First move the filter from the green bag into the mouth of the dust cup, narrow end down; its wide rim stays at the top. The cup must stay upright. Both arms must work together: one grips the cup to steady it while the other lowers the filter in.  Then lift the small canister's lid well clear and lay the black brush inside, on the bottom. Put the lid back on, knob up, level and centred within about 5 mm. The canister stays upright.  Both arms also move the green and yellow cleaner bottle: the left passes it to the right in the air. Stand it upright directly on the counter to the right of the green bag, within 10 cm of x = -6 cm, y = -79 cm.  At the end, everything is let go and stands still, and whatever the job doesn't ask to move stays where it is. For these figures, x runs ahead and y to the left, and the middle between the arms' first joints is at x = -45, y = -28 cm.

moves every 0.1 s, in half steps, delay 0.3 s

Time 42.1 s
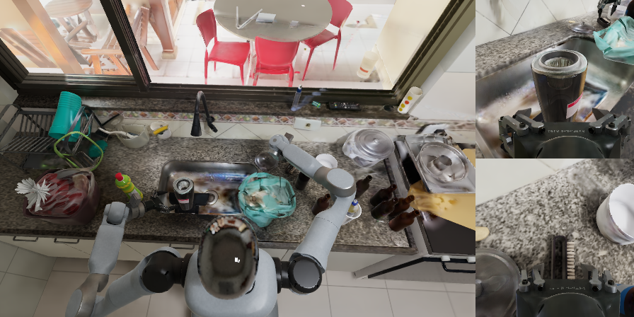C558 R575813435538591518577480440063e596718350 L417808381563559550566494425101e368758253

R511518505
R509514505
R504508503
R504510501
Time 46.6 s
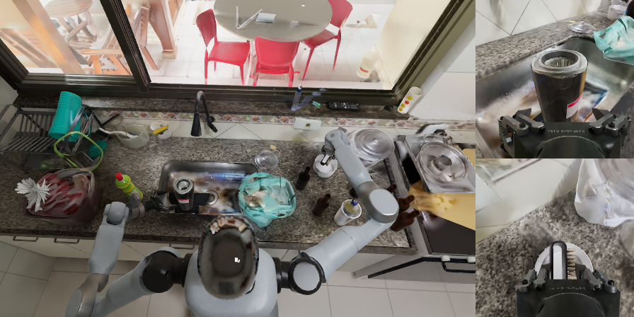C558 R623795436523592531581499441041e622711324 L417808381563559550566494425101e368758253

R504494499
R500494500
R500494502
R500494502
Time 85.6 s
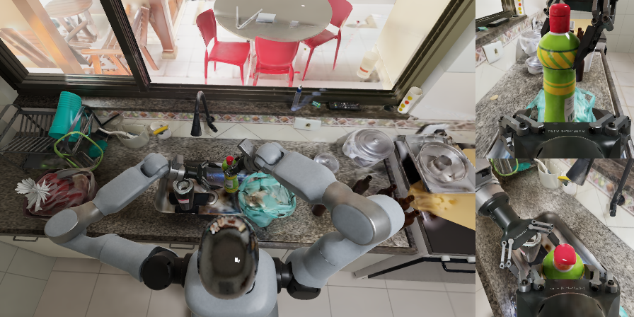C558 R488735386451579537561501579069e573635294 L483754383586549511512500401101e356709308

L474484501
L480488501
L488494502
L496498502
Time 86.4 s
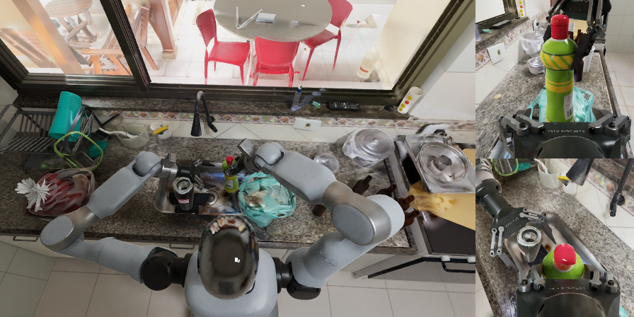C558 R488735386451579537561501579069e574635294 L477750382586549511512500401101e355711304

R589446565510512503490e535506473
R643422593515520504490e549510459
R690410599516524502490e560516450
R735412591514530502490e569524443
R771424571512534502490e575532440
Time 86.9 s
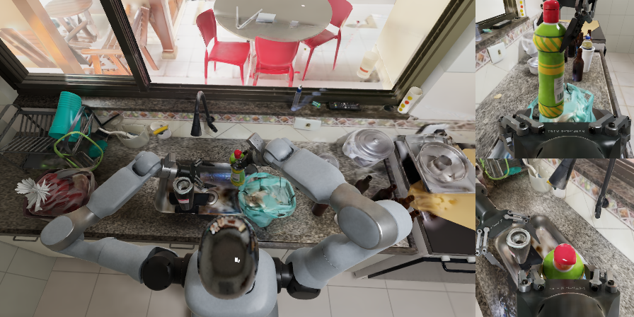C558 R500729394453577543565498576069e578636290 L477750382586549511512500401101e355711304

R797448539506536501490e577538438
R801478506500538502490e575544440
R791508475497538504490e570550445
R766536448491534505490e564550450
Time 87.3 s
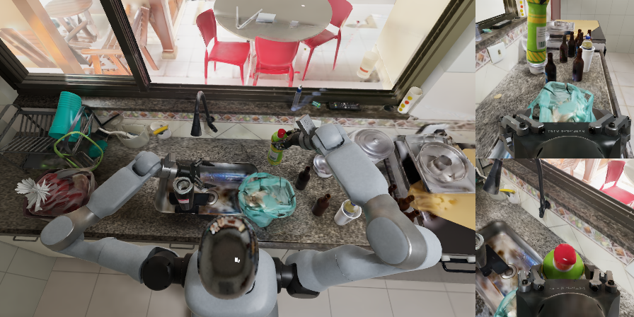C558 R547715408463573557578492562069e591641279 L477750382586549511512500401101e355711304

R730554435487530506490e556550461
R681558435489524505490e544544468
R630550443491518505490e531534476
R576532462492512503490e518520486
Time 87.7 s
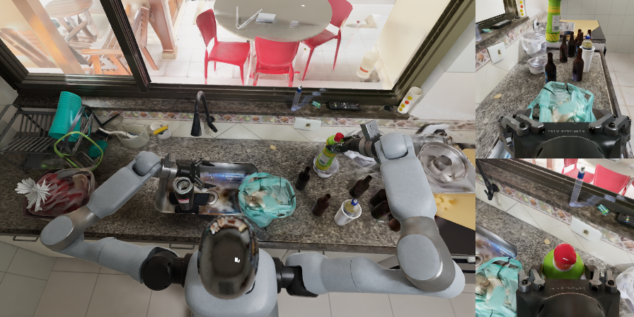C558 R603719402475576560590495543069e605650269 L477750382586549511512500401101e355711304

R530510486496506501490e507508495
R506496497
R500494500
R502496500
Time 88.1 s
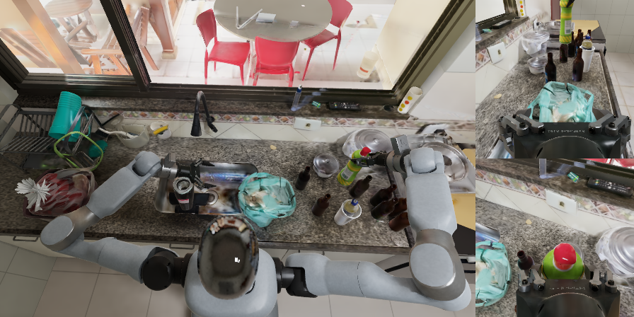C558 R625728392480579558595500533069e611656265 L477750382586549511512500401101e355711304

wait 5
R500518500
R500536500
R496562499e494490517
R496576499e491488523
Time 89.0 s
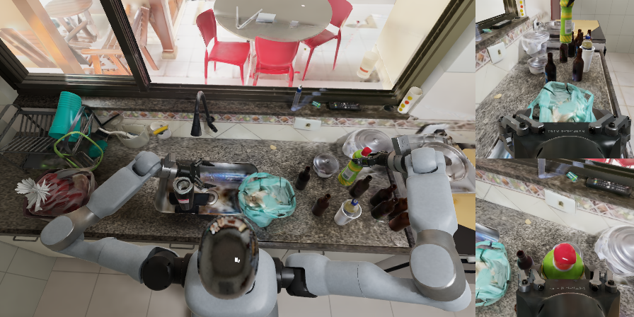C558 R626728392481579558595500532069e611656265 L477750382586549511512500401101e355711304

R499572492
R497572492
R494574499
R493570495e510508519
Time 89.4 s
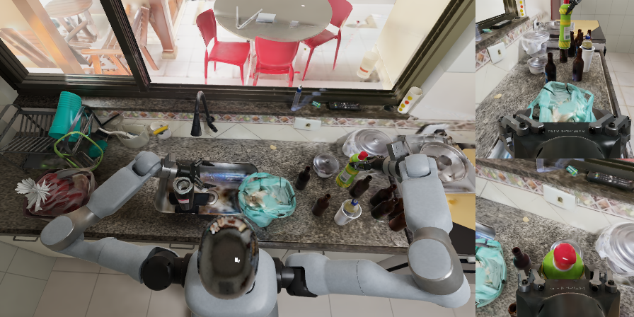C558 R626738393481579558595499532069e611656267 L477750382586549511512500401101e355711304

R493570495e510508519
R498574496
R495570495
R493568495
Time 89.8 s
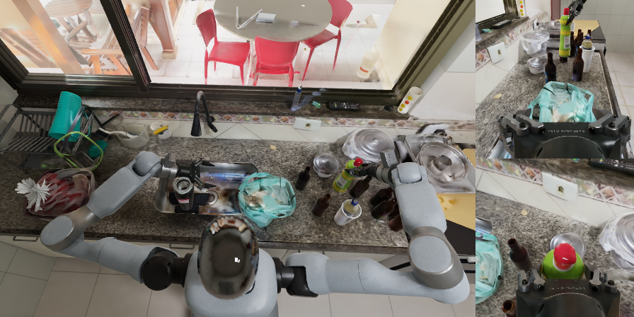C558 R626750393481579558595499532069e614659269 L477750382586549511512500401101e355711304

R494564497
R493562495
R493544495
R496534497
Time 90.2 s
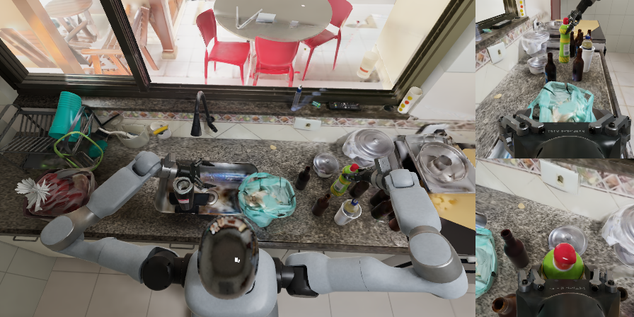C558 R627762393481579558595499532069e617662272 L477750382586549511512500401101e355711304

R496532497
R496532497
R496528497
R496522497
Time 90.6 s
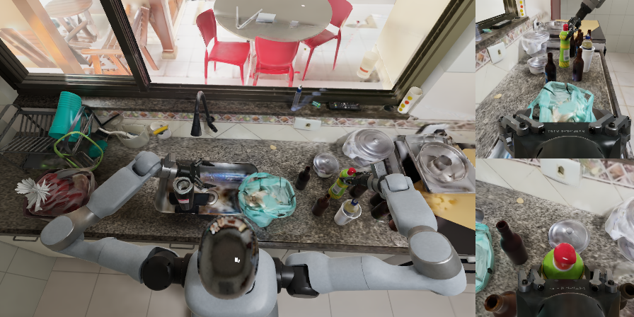C558 R627770393481579558595499532069e620666274 L477750382586549511512500401101e355711304

R496518499
R494516497
R494518497
R496518499
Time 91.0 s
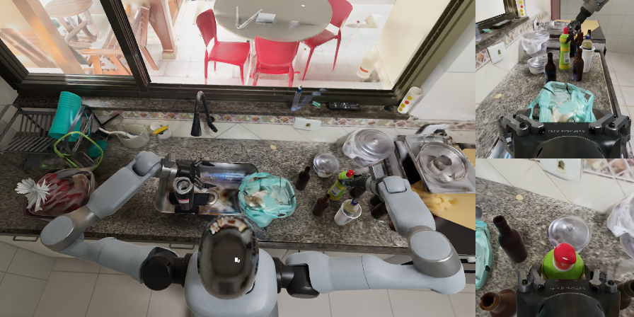C558 R627774392481579558595500532069e621667274 L477750382586549511512500401101e355711304

R496518497
R496510499
R496506499
R496506499
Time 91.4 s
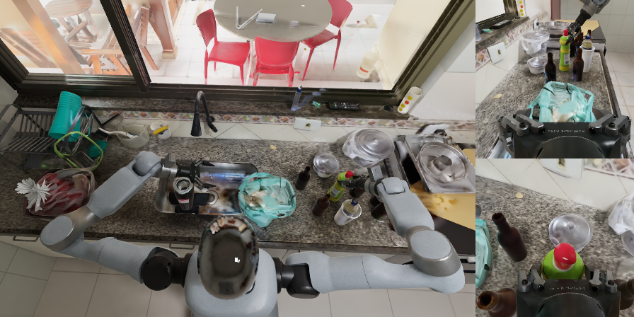C558 R626777392481579558595500532069e622669275 L477750382586549511512500401101e355711304

R496504499
R496504499
R496504499
R496504499
R498502498
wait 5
R500504498
R500506498
R500506498500500502526
R500506498500500502526
R502504498500500500522
R502500500500500498508
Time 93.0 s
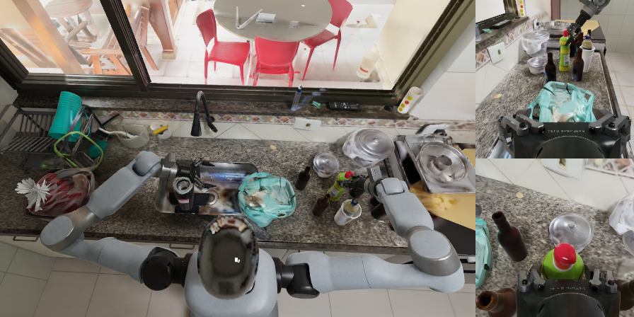C558 R626777392480579558595500533070e622669275 L477750382586549511512500401101e355711304

R505480493
R507460489
R510424483
R511404474
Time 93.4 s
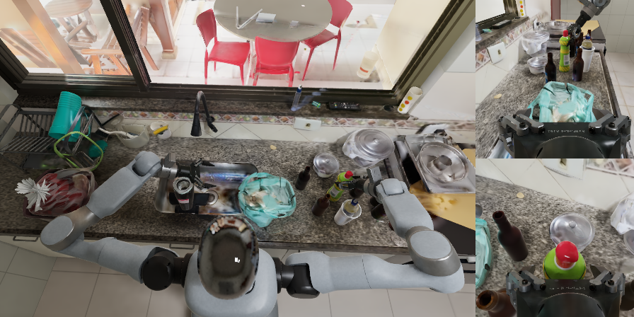C558 R626778392480579558594500533093e622669275 L477750382586549511512500401101e355711304

R515392474
R517394472
R516414480
R514434486
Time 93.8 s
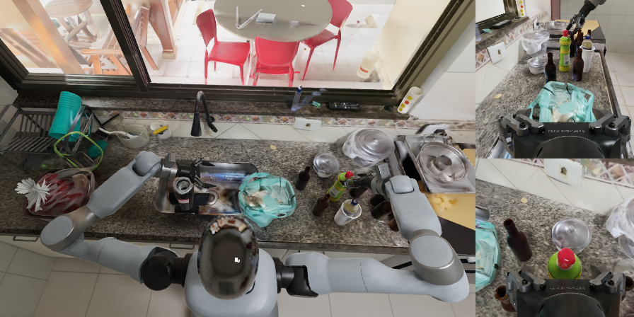C558 R627763387479579557594501533093e616662269 L477750382586549511512500401101e355711304

R509468493
R508486499
R504496501
R504496501
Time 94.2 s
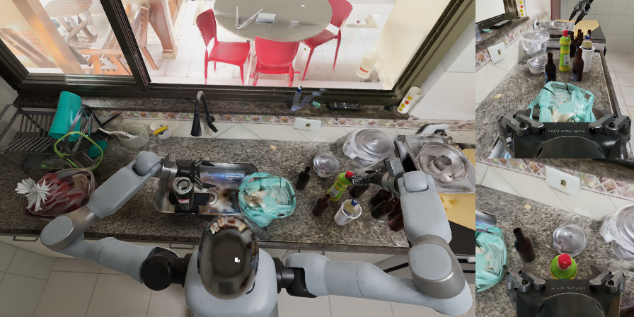C558 R628749383480579558594500533093e610656264 L477750382586549511512500401101e355711304

R504496501
R502496502
hold
hold
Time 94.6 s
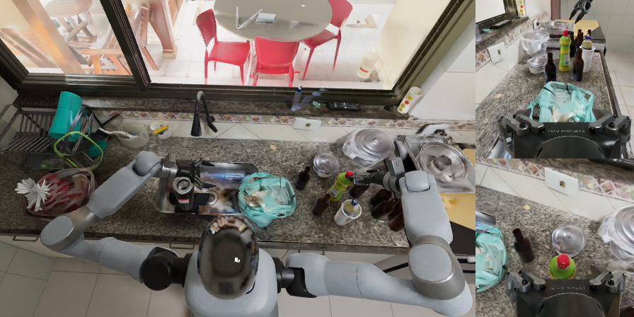C558 R629748383480579558594500533093e610655263 L477750382586549511512500401101e355711304

hold
hold
hold
hold
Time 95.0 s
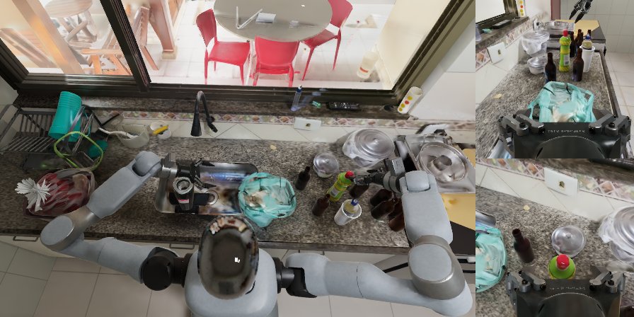C558 R629748383480579558594500533093e609655263 L477750382586549511512500401101e355711304

hold
hold
hold
hold
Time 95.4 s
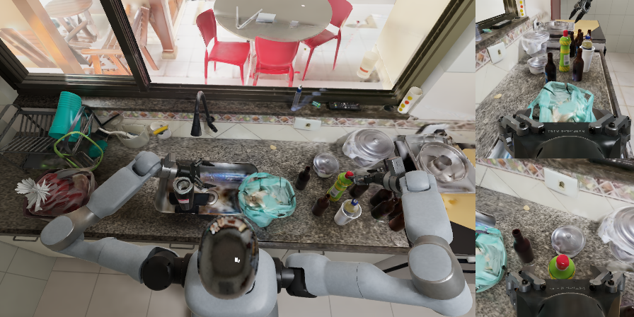C558 R629748383480579558594500533093e609655263 L477750382586549511512500401101e355711304

done
